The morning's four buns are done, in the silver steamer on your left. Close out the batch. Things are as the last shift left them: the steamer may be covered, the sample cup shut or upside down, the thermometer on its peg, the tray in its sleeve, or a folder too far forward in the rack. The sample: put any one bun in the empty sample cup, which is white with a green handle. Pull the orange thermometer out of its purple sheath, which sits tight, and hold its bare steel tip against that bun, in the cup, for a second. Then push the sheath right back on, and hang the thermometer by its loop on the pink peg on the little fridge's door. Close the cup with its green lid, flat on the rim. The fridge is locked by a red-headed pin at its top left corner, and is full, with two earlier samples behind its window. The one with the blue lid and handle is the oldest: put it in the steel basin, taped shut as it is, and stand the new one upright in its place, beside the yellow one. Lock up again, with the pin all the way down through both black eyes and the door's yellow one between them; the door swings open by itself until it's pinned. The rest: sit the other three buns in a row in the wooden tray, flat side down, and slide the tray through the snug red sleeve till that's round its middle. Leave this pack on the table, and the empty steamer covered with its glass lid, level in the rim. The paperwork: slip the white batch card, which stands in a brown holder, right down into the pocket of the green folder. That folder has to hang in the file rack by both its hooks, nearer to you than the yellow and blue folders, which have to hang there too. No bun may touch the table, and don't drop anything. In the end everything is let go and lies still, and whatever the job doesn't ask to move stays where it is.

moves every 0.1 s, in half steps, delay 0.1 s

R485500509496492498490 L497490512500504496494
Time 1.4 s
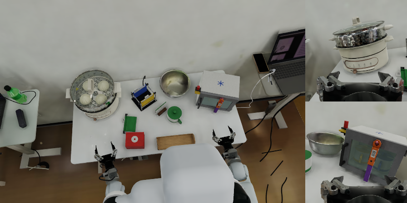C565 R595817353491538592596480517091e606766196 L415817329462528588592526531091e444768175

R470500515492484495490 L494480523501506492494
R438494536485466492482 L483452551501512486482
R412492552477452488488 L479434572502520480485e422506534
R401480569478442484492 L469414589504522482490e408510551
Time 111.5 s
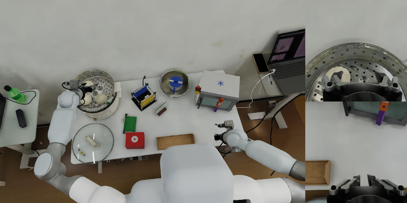C565 R588821339494595531600503509017e653708260 L390797422509572569599499488081e385732277

L431510487496490504505
L467506493e498482502
L482504496e498484502
L490502497
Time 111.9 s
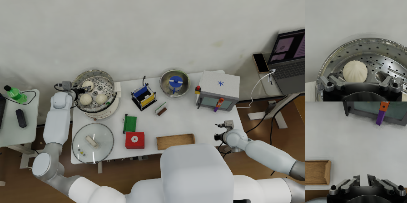C565 R588821339494595531600503509017e653708260 L380798420505574567600500493089e384730277

L488500497
L490502497
L490502497
L492502497
L494500497
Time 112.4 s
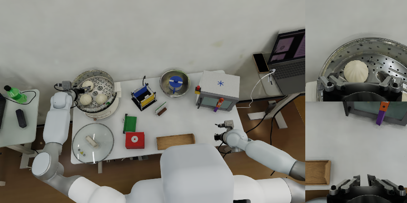C565 R588821339494595531600503509017e653708260 L379798420505574567600500493089e384729277

hold
hold
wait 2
L501514508
L501528514
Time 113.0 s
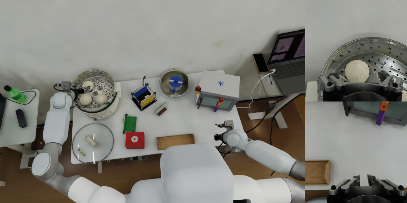C565 R588821339494595531600503509017e653708260 L379798419504574567600500493089e384729277

L508550525
L507562531
L505562535
L500556538
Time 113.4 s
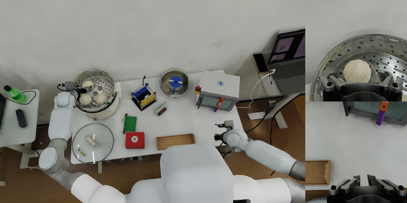C565 R588821339494595531600503509017e653708260 L379807425504574567600501493089e389733284

L499540532
L498528522e530502539
L495514512e516494524
L498506504
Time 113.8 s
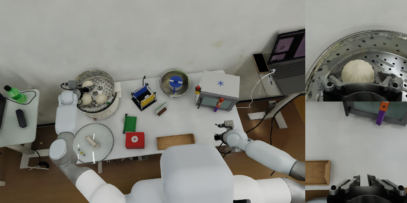C565 R588821339494595531600503509017e653708260 L379815431504574567600500494089e395735292

L502500502500500500466
L506500505500502500466
L506500505500502500476
L506500503500500500489
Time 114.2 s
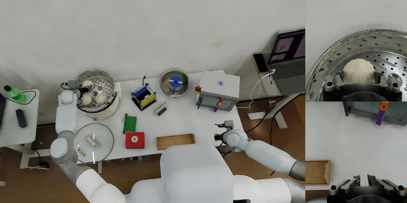C565 R588821339494595531600503509017e653708260 L378815431504574567600501493067e396734293

L506500501500500498489
L506500501500500498489
hold
hold
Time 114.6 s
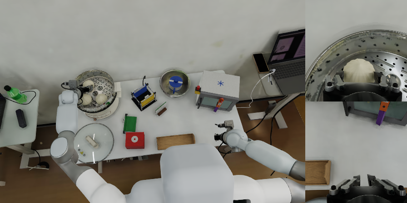C565 R588821339494595531600503509017e653708260 L379815431504574567600500493067e396734293

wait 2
L498484498
L498466496
L499434494
L503416492
L513406491502506500490
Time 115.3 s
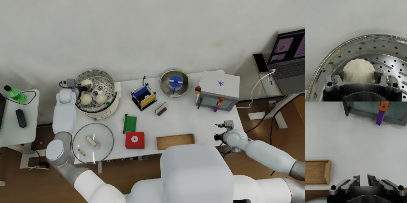C565 R588821339494595531600503509017e653708260 L378808429504575566600500494067e393731290

L521406488502508500490
L560424482502520500490
L597444477502532500490
L621468472500540500490
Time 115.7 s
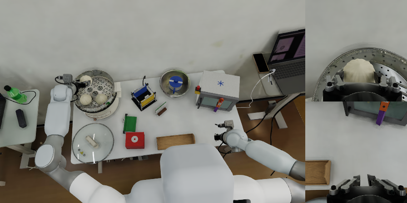C565 R588821339494595531600503509017e653708260 L386791426510574566599500485067e387725284

L623476472500540500490
L622480470500540500490e494472495
L622480468500540500490e496472500
L616488461500540502490
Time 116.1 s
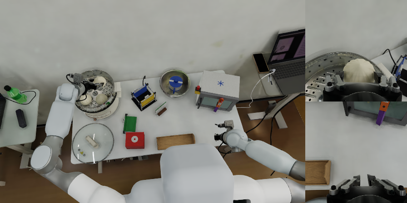C565 R588821339494595531600503509017e653708260 L411787420529574560590500457067e385721282

L617494459502538500490
L617504453500536500490
L616510447500536500490
L616516445500534500490
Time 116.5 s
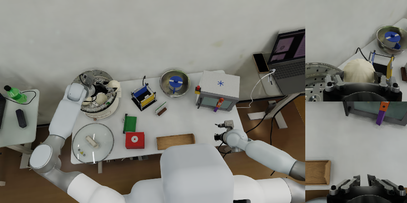C565 R588821339494595531600503509017e653708260 L434786411544574551576500435067e385719283

L616520443500534500490
L619526439500534500490
L615528439500532500490
L615530435498530500490
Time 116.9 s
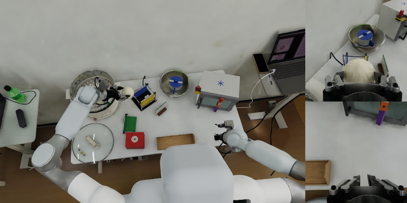C565 R588821339494595531600503509017e653708260 L457790400554574540559501419067e386719284

L613528435498528500490
L611530435500526500490
L611532435500526500490
L609536430500524500490
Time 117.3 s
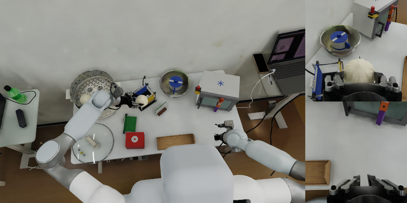C565 R588821339494595531600503509017e653708260 L478795388561574529543500410067e389721287

L607536432500524500490
L604542428498522500490
L602544428500520500490
L596550423500518500490
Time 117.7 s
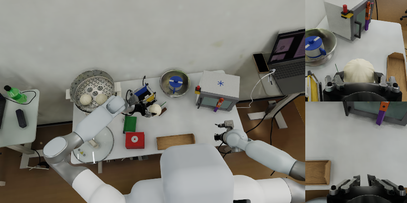C565 R588821339494595531600503509017e653708260 L499803375564574520529501404067e393725292

L594554421498518500490
L589560418498516500490e527546515
L585562418500514500490e527550511
L583562416498512498490
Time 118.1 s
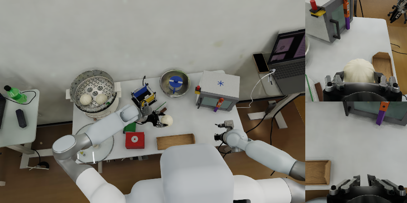C565 R588821339494595531600503509017e653708260 L517814361565574513519501402067e398732296

L583562416498512498490
L577564417498512500490
L574562419498512500490
L556544441498510500490
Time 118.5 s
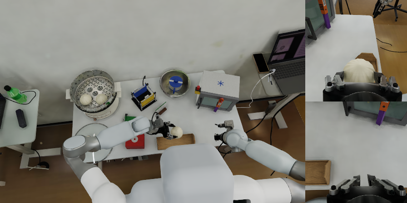C565 R588821339494595531600503509017e653708260 L532827346567574508511501401067e404741299

L536530459498506500490
L516512485
L505506492
hold
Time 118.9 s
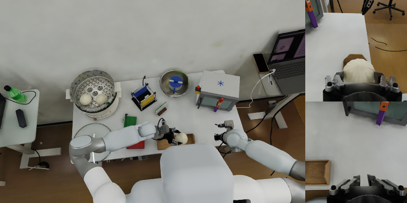C565 R588821339494595531600503509017e653708260 L539832339567574505508500400067e408745300

hold
L518510502
L532520505
L550538507500498500490
L559554512
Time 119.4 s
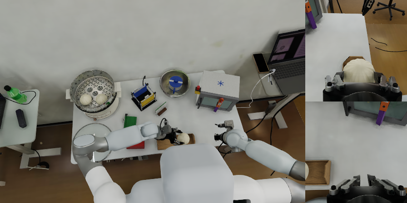C565 R588821339494595531600503509017e653708260 L543834340567574506508500400067e412748302

L546562505
L521564506
L504558504
L504546500
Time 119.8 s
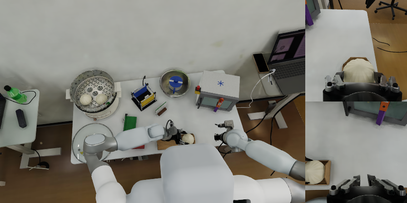C565 R588821339494595531600503509017e653708260 L551845341567574506509500400067e421754304

L502526500
L500510498
L500502498500498500517
L502502498500500500517
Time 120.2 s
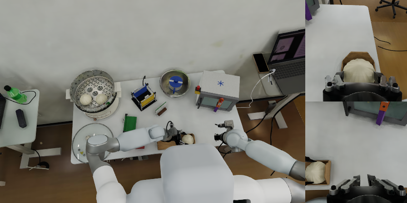C565 R588821339494595531600503509017e653708260 L551850341567574506509500400068e423756304

L502502496500500500513
L500500500
hold
hold
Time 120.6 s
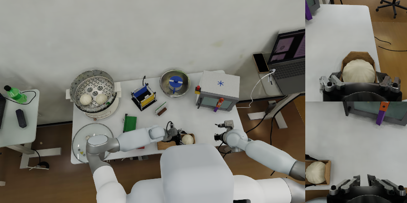C565 R588821339494595531600503509017e653708260 L551850341567574507510500400083e423756304

hold
L500482498
L500464500
L495432508500498498500
L491414511500496498500
L459414532498478498500
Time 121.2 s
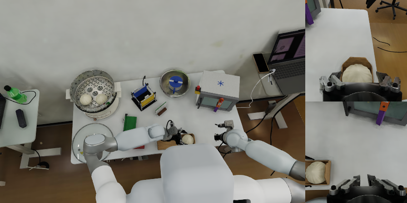C565 R588821339494595531600503509017e653708260 L551842341566575507511499401083e419753303

L429422549496462500500
L410432557496456500500
L416428554496458498500
L412432554494458497500
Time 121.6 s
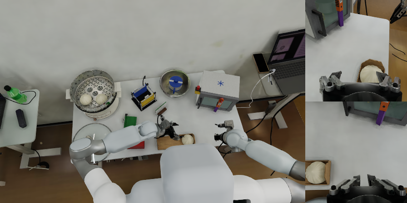C565 R588821339494595531600503509017e653708260 L536827352562575522537496407083e407749297

L410432557494456497500e449464467
L406436557494454499500e455460471
L404438559496454502500
L402442555496452500500
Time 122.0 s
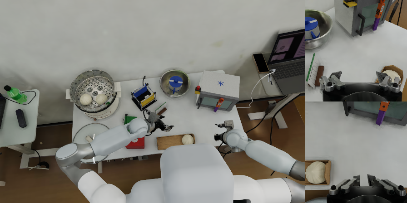C565 R588821339494595531600503509017e653708260 L516814364552576537566492425083e396743289

L398446554496450500500
L395454548494448499500e474466481
L395456548494446499500e477460490
L387460549494446501500
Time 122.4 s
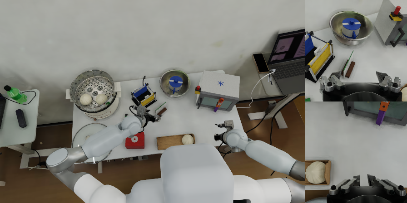C565 R588821339494595531600503509017e653708260 L495805374535579551589489456083e391739283

L389462549494446499500
L385462549494444499500
L383464549494442501500
L380466550494442501500
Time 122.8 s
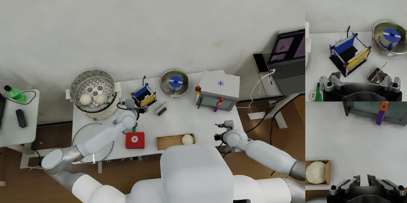C565 R588821339494595531600503509017e653708260 L471798383513582556599488496083e389736283

L385468549494442499500
L383470547494440499500
L383470547494440499500
L381476544494440499500
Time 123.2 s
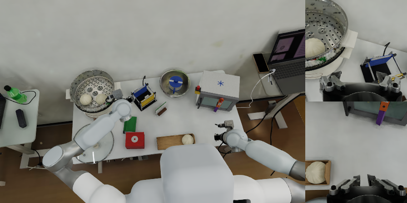C565 R588821339494595531600503509017e653708260 L447793392488585552592489538083e391734287

L377482540494438499500
L376494532492436499500
L374502530492436499500
L371512523492436499505e524436547
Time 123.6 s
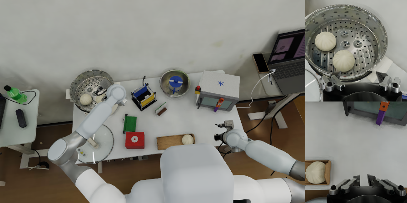C565 R588821339494595531600503509017e653708260 L422790399469587537566492575083e396732295

L366516517490434501505e529426551
L364512515492436503505
L370514513492436503500
L403516506494452501500e554480548
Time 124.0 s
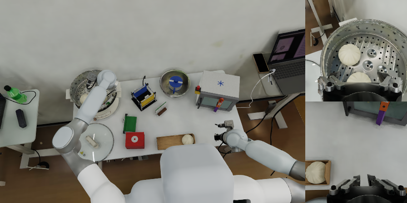C565 R588821339494595531600503509017e653708260 L398794403458589514526497596088e403722304

L429506503496468504500
L464502500498484502500
L490500501
hold
